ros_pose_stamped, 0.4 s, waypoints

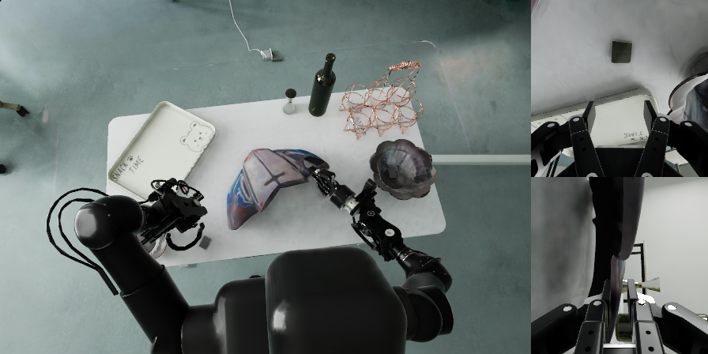R 437 -134 74, 78 59 -20, 24 0 97, 18. L 332 306 127, 30 23 -93, -59 81 0, 60. Camera 74 49 1166, 31 -1 -95, -8 -100 -1
right_pose: {position: {x: 0.4371, y: -0.1338, z: 0.0739}, orientation: {x: 0.396, y: 0.666, z: 0.585, w: 0.241}}
right_gripper: {position: 0.0176}
left_pose: {position: {x: 0.3323, y: 0.3062, z: 0.1266}, orientation: {x: -0.303, y: 0.933, z: 0.062, w: 0.183}}
left_gripper: {position: 0.0599}

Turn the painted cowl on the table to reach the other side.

right_pose: {position: {x: 0.4326, y: -0.1365, z: 0.0649}, orientation: {x: 0.368, y: 0.690, z: 0.564, w: 0.266}}
right_gripper: {position: 0.0181}
left_pose: {position: {x: 0.3324, y: 0.3058, z: 0.1267}, orientation: {x: -0.303, y: 0.933, z: 0.061, w: 0.183}}
left_gripper: {position: 0.0608}
